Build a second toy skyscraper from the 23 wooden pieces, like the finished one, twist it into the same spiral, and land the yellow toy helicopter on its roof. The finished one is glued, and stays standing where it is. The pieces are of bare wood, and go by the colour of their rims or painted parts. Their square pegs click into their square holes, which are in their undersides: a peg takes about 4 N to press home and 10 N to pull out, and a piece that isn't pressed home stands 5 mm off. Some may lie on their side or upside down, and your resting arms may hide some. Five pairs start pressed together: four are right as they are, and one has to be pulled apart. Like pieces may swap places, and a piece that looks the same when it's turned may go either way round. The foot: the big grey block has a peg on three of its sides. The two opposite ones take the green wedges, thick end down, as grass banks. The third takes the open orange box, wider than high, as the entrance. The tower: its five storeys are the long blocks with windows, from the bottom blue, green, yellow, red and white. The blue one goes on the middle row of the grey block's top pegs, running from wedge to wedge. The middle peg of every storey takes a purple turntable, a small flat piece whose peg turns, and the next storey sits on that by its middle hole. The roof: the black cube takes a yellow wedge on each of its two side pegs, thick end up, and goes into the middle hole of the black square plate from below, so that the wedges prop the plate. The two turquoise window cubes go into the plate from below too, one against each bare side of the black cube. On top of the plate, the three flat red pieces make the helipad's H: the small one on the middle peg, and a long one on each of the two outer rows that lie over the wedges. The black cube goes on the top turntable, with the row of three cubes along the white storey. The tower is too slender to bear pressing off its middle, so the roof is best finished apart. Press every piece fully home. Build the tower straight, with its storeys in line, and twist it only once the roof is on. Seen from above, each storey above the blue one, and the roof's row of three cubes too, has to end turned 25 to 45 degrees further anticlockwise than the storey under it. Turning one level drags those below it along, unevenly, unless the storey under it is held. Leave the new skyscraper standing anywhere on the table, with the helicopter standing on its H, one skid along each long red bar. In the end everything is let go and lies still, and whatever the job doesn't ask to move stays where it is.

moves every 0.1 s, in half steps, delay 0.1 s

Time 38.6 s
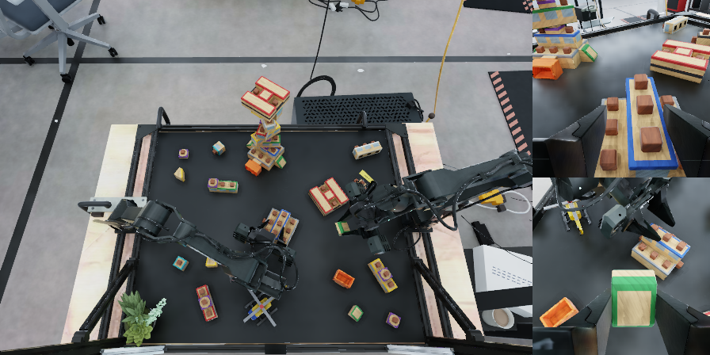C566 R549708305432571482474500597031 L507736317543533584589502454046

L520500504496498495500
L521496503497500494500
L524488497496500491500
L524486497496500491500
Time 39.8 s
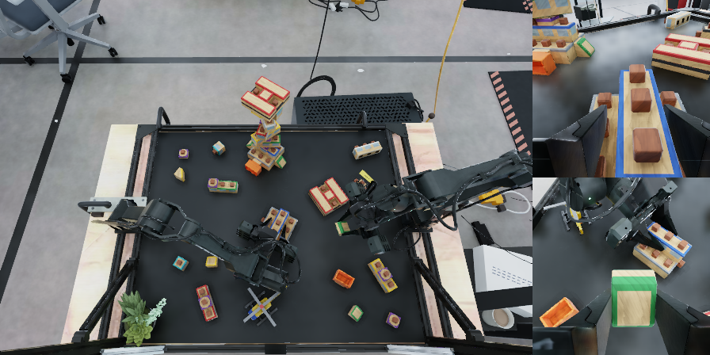C566 R549708305432571482474500597031 L508741320542534584589501455034

L523480492497500494466
L524482490497500494470
L523484492495500493470
L520486493495500493470
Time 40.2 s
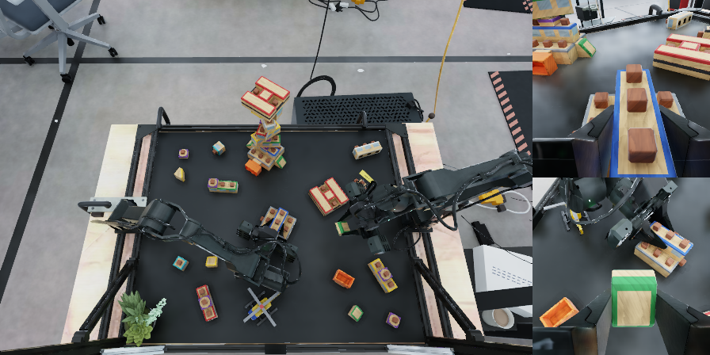C566 R549708305432571482474500597031 L508741320542533584589502455031

L519480494497500494490
L518480492495500493490
L519480494495516493490
L523478492495532493490
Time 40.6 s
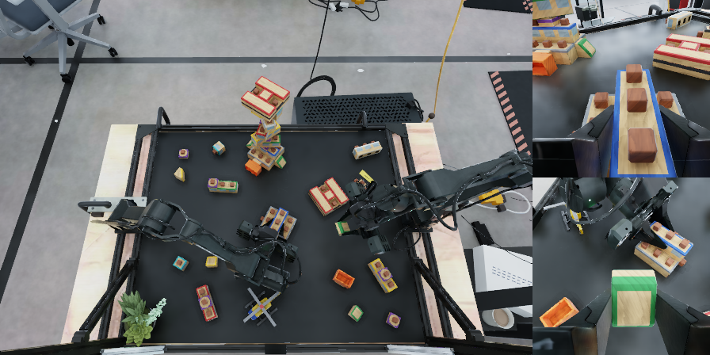C566 R549708305432571482474500597031 L508741320544534583588503452032

L525480488498540492490
L525480484498540495490
L526478487498540492490
L526480487497540494490
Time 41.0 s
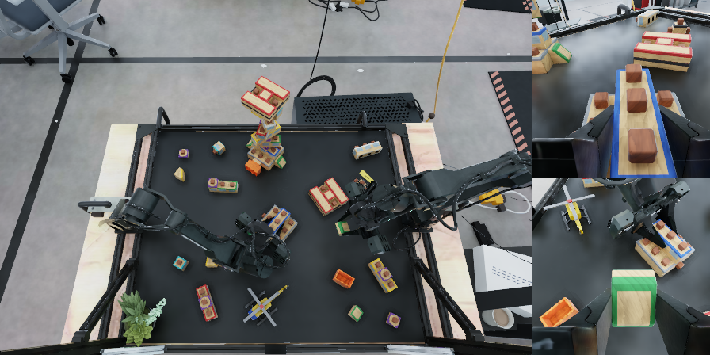C566 R549708305432571482474500597031 L509741320565535568572502431032

L526478487498540492490
L526478485498540492490
L524480486498540495490
L526476487498540492490
